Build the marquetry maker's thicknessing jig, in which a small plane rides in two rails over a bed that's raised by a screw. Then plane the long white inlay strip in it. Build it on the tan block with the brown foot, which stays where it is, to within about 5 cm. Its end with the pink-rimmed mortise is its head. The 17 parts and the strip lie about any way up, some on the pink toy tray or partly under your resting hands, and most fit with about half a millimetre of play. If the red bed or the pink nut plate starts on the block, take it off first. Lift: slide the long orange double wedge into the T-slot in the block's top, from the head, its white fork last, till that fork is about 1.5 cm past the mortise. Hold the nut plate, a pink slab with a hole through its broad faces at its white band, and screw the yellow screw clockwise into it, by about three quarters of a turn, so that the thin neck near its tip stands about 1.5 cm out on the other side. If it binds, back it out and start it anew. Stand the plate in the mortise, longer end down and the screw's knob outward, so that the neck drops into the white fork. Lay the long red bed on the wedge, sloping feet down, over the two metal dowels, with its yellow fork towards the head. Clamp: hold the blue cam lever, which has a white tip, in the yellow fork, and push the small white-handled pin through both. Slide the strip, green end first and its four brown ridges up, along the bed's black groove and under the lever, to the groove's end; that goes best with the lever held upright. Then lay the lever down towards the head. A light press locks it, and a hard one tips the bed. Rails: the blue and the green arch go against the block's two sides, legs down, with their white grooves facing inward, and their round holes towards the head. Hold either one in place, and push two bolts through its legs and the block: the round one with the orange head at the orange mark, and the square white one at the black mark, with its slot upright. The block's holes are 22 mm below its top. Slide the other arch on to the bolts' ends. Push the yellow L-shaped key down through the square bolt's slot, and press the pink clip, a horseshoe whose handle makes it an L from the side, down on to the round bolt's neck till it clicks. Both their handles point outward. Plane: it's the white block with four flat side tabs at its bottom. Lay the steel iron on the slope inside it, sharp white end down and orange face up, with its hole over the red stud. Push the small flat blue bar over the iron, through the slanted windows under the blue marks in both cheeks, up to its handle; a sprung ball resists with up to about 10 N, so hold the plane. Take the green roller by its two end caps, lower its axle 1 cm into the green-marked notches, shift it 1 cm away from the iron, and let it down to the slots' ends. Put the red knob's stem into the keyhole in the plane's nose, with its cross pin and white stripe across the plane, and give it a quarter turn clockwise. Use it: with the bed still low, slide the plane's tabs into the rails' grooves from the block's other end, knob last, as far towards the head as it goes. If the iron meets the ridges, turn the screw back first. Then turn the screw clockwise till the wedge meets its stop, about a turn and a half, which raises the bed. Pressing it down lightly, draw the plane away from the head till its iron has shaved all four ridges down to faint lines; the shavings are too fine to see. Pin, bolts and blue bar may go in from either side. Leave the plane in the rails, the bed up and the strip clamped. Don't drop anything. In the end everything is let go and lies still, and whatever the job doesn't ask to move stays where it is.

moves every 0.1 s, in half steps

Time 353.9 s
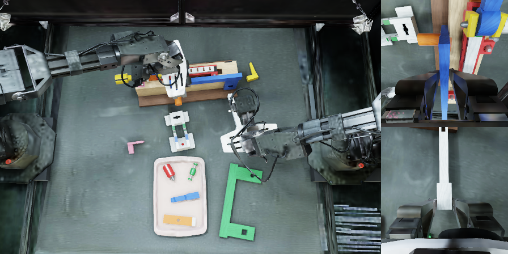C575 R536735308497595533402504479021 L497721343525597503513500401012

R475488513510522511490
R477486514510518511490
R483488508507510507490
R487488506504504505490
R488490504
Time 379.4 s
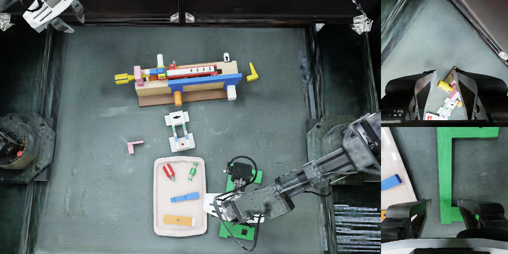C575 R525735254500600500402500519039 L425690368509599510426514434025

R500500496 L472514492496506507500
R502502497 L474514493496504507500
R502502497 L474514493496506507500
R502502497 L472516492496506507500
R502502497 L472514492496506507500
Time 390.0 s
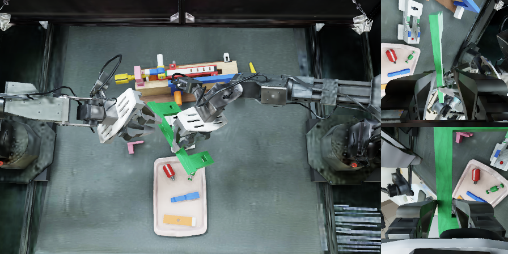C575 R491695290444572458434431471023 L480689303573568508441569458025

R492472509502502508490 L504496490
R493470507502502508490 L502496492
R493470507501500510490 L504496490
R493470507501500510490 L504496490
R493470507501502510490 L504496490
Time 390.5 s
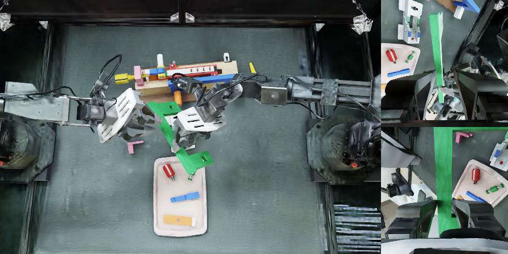C575 R491695290444572458434431471023 L480689303573568508441569458025

R493470507502502508490 L502496492
R495470509502502508490 L502496492
R493472507502502508490 L504496490
R493470507501500510490 L504496490
R493470507501500510490 L502496492
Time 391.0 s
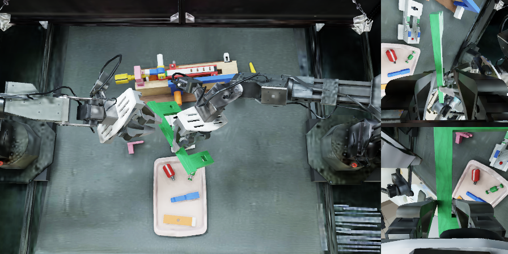C575 R491695290444572458434431471023 L480689303573568508441569458025

R493470507502500508490 L502496492
R493472507502502508490 L504496490
R493472507502502508490 L504496490
R493470507501502510490 L504496490
R493470507499502509490 L502496492
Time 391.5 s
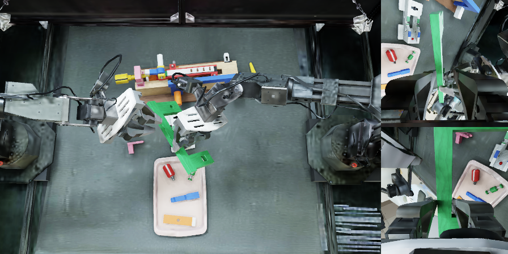C575 R491695290444572458434431471023 L480689303573568508441569458025

R493470507499502509490 L504496490
R493472507502500508490 L504496490
R493472507502500508490 L504496490
R493472507502502508490 L502496492
R492470509502502508490 L502496492
R493472507502500508490 L504496490
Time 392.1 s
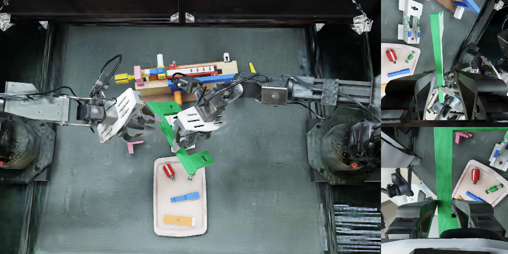C575 R491695290445572458433432471023 L480689303573568508441569458025

R493470507501500510490 L504498490
R491470506501502510490 L502498492
R491472506501500510490 L502498492
R493472507502500508490 L504498490
R493472507502502508490 L504498490
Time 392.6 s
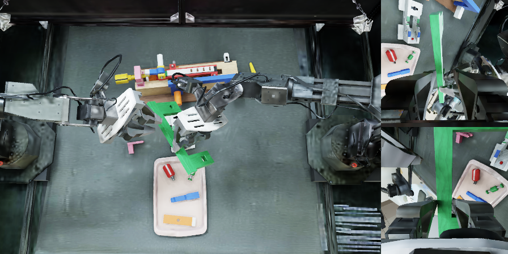C575 R491695290444572458434431471023 L480689303573568508441569458025

R493472507502502508490 L504498490
R493472507502502508490 L502498492
R493472507501502510490 L504498490
R493472507501500510490 L501498494
R494472506500500507490 L503498495
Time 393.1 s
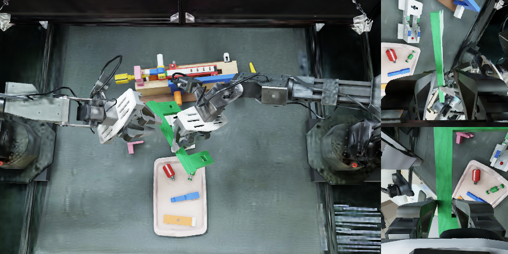C575 R491695290444572458434431471023 L480689302573568508441569458025

R494474506500500507490 L503498495
R493472507502502508490 L503498495
R492472509502502508490 L503498495
R492472509502502508490 L503498495
R493472507501502510490 L502498497
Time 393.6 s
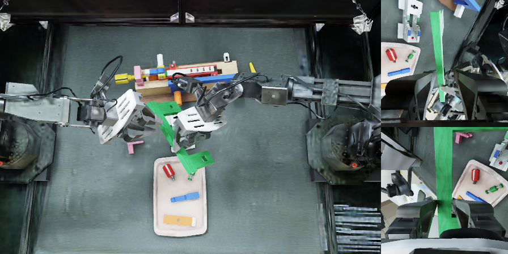C575 R491695290444572458434431470023 L481689302573567508441569459025

R493472507501502510490
R493472507502502508490
R493474507502500508490
R493472507502500508490
R493472507500500507490
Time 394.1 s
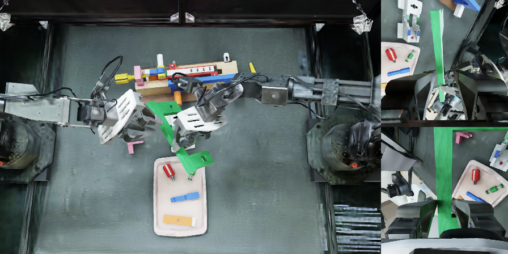C575 R491695290444572458434431471022 L481689302574567508441569459025

R493472507502500508490
R490472508501502510490
R490472508501502510490
R492472509502502508490
R493472507502502508490
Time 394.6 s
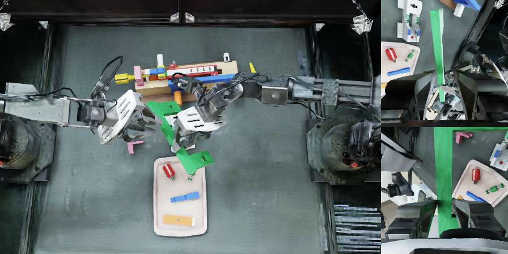C575 R491695290444572458434431471022 L481689302574567508441569459025

R493472507502500508490
R493472507502500508490
R493472507501500510490
R491472506501502510490
R491472506502502508490
R493472507502502508490
R493472507500500507490
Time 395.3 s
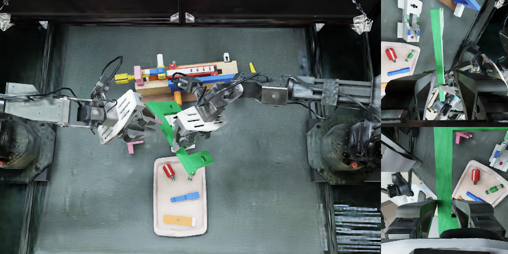C575 R491695290444572458434431471023 L481689302574567507441569459025

R494472506499500509490
R491472506501500510490
R493472507502502508490
R492474509502502508490
R492474509502502508490
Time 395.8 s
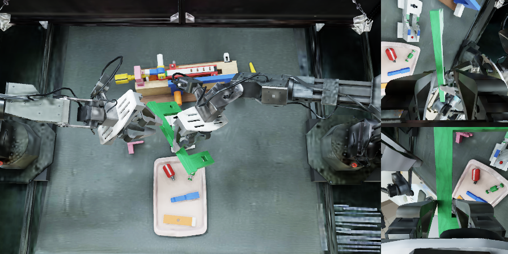C575 R491695290444572458434431471023 L481689302574567507441569459025

R493472507502500508490
R493472507502500508490 L508514495497500498500
R493472507502500508490 L516526493496500495500
R491472506501502510490 L511524493
R490472508501502510490 L512526496499500497500
R491476506502502508490 L512526496499500497500
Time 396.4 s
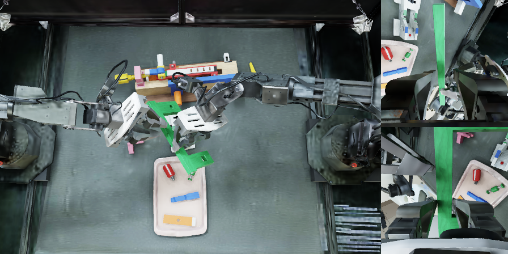C575 R491694290444571458434431471023 L484692301576565507443570457025

R493478507501500506490 L514526497
R494478506500500507490 L508520498
R494476506500500507490 L507518500
R494480506501502506490 L507518500
R493478507501502506490 L509518501
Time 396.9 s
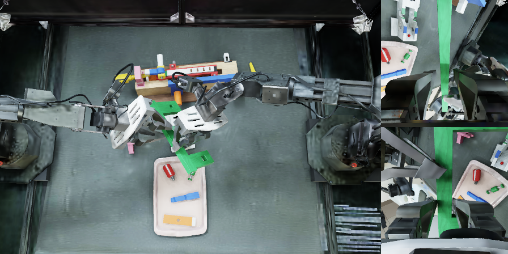C575 R491694290444571458434431471023 L486696301576565506444570457025

R494480506501502506490 L511514502
R494478506500502507490 L512510503498498499500
R492478505500500507490 L508504502
R494478506500500507490 L505498503
R494478506502500508490 L503494502501500498475
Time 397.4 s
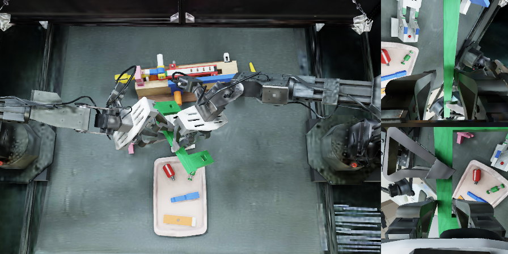C575 R491694290444571458434431471023 L488698301576565507444570456019

R494480506501500506490 L503496502501500498475
R494480506501502506490 L501500498500500500487
R494478506501502506490 L498500499500500500489
R494480506501502506490 L498502499500500500489
R494480506501502506490 L498500499500500500489
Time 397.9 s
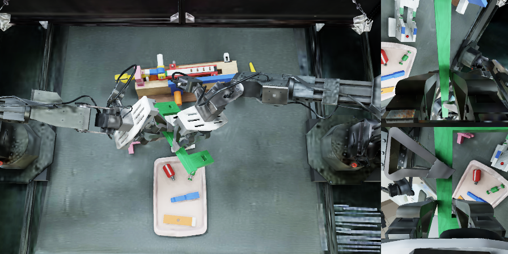C575 R491694290444571458434431470023 L488698301576564507444571456012

R493480507500502507490
R494480506500502507490
R494480506501502506490
R494480506501502506490
R494480506500502507490
R494480506500502507490
R494480506501502506490
R494480506501502506490
R494480506501502506490
R494480506500502507490
R494480506500502507490
R494480506501502506490
R494480506501502506490
R494480506500502507515
R494480506500502507515
R494480506501502506513
R496482507
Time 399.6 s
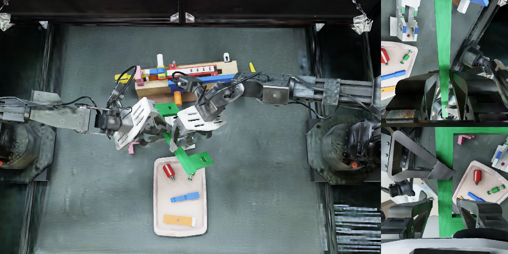C575 R490694290443571458435430470036 L488698301576565507444570456012

R496482507 L501498506
R495482504
R495480504
R509466512
R521452523
R530444539
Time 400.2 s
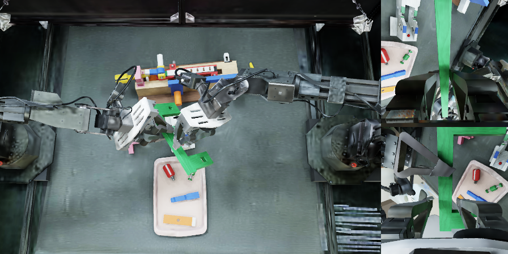C575 R493690292443571458435430470036 L488698300576565506444570456012

R535446550502504504500
R536462564509506501500
R534476575514506497500
R529486574514506497500
R530486577515508495500 L508492514499494502490
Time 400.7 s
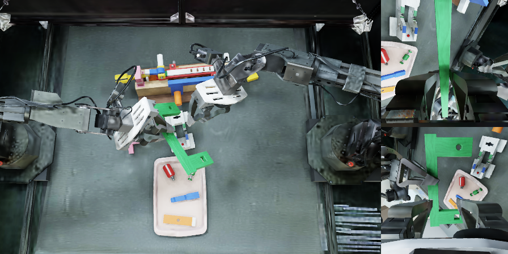C575 R501687306445576465431435468036 L488698301576565507444570456012

R533486579515508495500 L515484526496490502490
R535486580516508493500 L524476534495486504490
R523486559511506497500 L519484526496490502490
R526486556512508496500 L522484530495488504490
R534488563513508494500 L528482538494484506490
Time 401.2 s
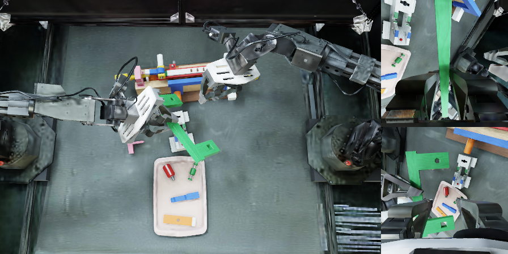C575 R508687320449582475425443466036 L491694307573567511446568450012

R541488575514510492500 L532480548493480507490
R530486558510508495500 L523486535494484506490
R532488555510508495500 L521488534492484505490
R540490557512508491500 L525486539491484504490
R549490570514510490500 L527484547490482505490
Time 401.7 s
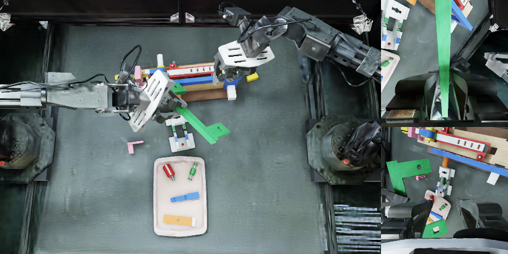C575 R517688332455588485418453467036 L496691316569571517450563440012

R535488554510508492500 L519488538492486505490
R537490551510508492500 L519490538492486505490
R545492556511510490500 L523488540492484505490
R553494566512512488500 L523488547490480505490
R540490550510510492500 L517490537493486503490
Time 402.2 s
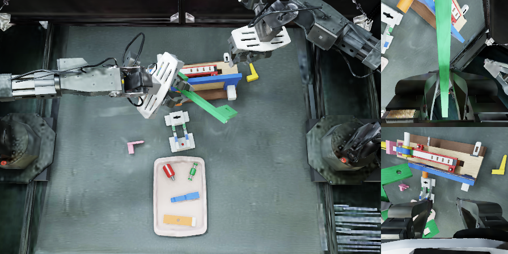C575 R528688344464593493412464470036 L500690325563575521455557432012

R542492547508510491500 L513490532493488503490
R549492549509510489500 L514492530492488502490
R562494559511514486500 L515490533492486502490
R546492547509510489500 L512494526494488501490
R546492543508510491500 L510492522494490501490
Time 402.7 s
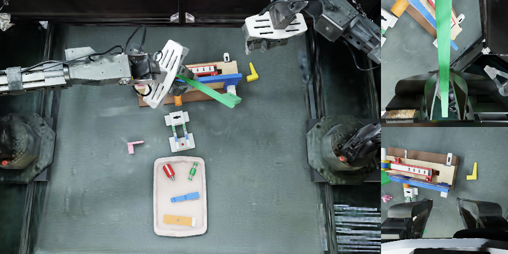C575 R539689353474596500407475475036 L502689331560577522459553426012

R557494545507512488500 L511494521494492501490
R569496552509516485500 L510492525494490501490
R551496539507512488500 L507492519494492501490
R552496534506512490500 L507494519494492501490
R562498536507514488500 L508494521494490501490
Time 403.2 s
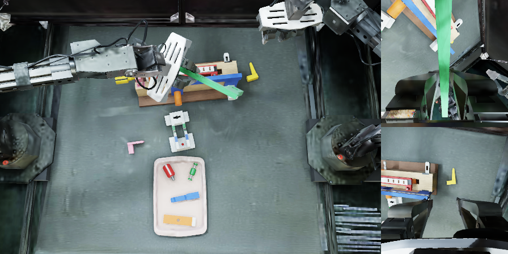C575 R551690361484598506403485482036 L503689335557579523462550422012

R567500539507514485500 L509494524494488501490
R563502532506514487500 L509494531492486502490
R555504525503512488500 L510494537492486502490
R537502516502508492500 L508496540491486504490
R521500508502504497500 L508496540491486504490
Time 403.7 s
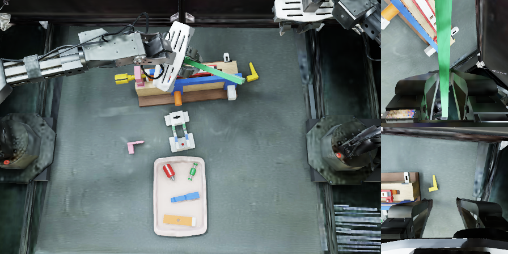C575 R562690367493599510401494490036 L505689343552582524467545417012

R506500501 L508496540489484503490
R504498500 L506496539489484503490
R503498502 L505496541490484501490
L505498538489484503490
R503498502 L505498538489484503490
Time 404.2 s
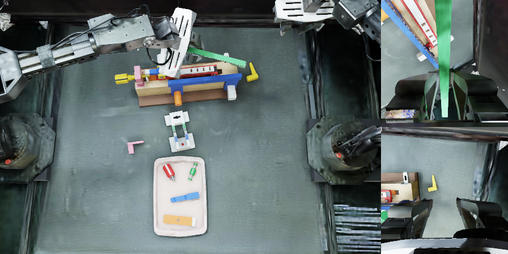C575 R562690367493599510401494490036 L506690351547585523475538411012

L502500539489484503490
R503498502 L502500539489484503490
L502502539489484503490
L500502538489484503490
L500504538489484503490
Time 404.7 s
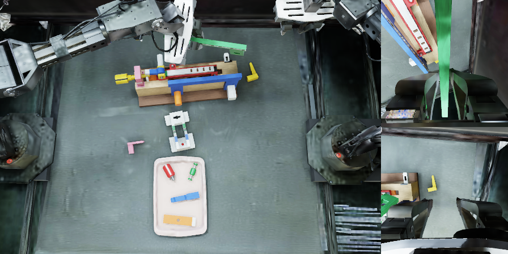C575 R562690367493599510401494490036 L506692360541588522484531406012

L499504539490484501490
L497506538487484502490
L496508537487484502490
L495510535487484502490
L494512536487484502490
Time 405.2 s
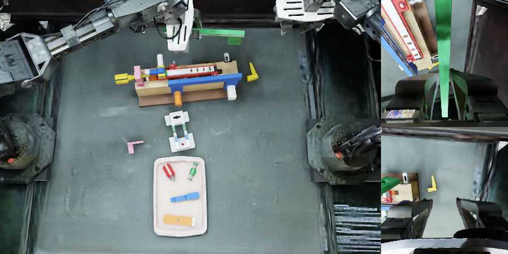C575 R562690367493599511401494490036 L505696368537591519494522403012

L495514535487486502490
L494514532486486503490
L494516532487484502490
L495522527487484502490
L496526526486486503490
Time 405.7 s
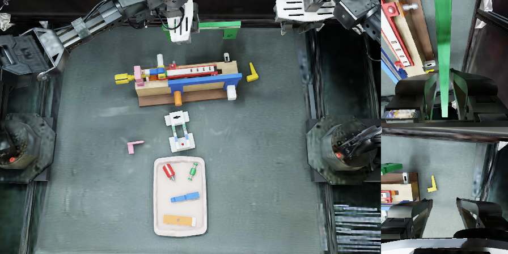C575 R562690367493599511401494490036 L503703376532594514503513401012

L495536520485486502490
L497544517485484502490
L500548504486488503490
L505544491489492503490
L506536487490494501490
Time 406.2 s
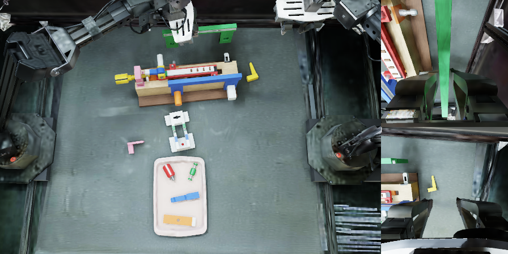C575 R562690367493599511401494490036 L502714378528596507510505401012

L505532484493494500490
L504526486493496500490
L503520483494498501490
L503516483
L504512482
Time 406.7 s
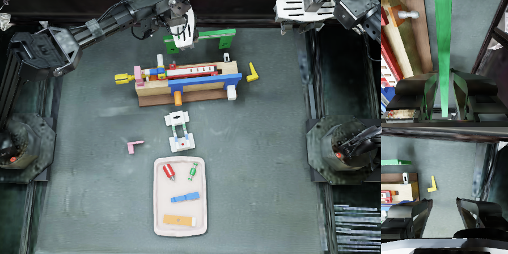C575 R562690367493599511401494491036 L502720377527596505512502401012

L506512478
L506510475
L507508474
L506502478496500500490
L507494481
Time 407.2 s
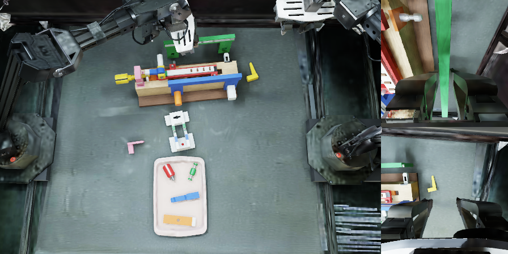C575 R562690367493599511401494491036 L503724375527596504512501401012

L505492484
L506490487
L506490487
L506490487
L506492487
L506492487
L505492489
L504492490
L505490491
L505490491
L505490491
L505490491
L505490491
L505490491
L505490491
L505490491
L505490491
L505490491
L505490491
L505490491
L505490491
L505490491
L505490491
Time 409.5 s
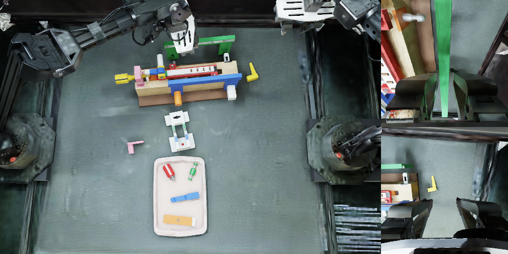C575 R562690367493599511401494491036 L503724374526596503512500401012

L504490493
L503490495
L503490499
L502492501
L502492501
L502492501
L502492501
L502492501
L502492501
L502492501
L502492501
L502492501
L502492501
L502492501
L502492501
L502492501
L502492501
L502492501
L502492501
L502492501
L502492501
L502492501
L502492501
L502492501
L502492501
L502492501
L502492501
L502492501
L502492501
L502492501
L502492501
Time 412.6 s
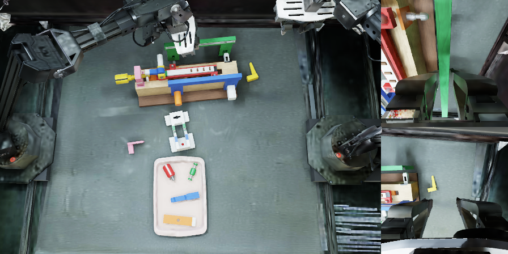C575 R562690367493599511401494491036 L503723373526596503512500401012

L502494501
L502496501
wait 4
L500500496502500501490
L501498491
L500498488504502500490
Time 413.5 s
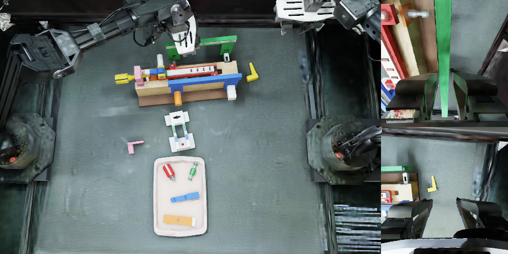C575 R562690367493599511401494491036 L504722373527596504512501401012

L497504489
L495508492
L495510497
L494510499
L494508499
L494508499
L494508499
L494508499
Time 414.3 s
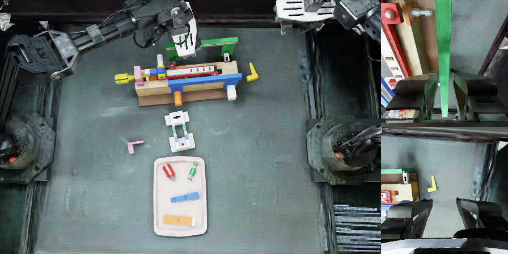C575 R562690367493599511401494491036 L504721372527596505511502401012

L494508499
L496506500
L497504501
hold
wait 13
L500500500502500501490
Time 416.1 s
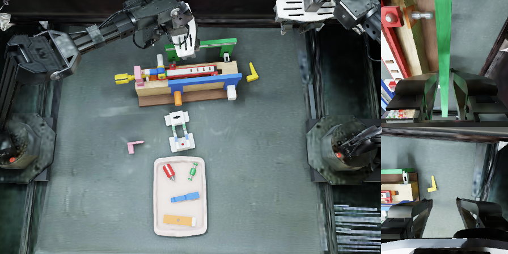C575 R562690367493599511401494491036 L503722372527596505511502401012

L497502501
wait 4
L500500496
L502500492498500499490
L504500486
L503498483
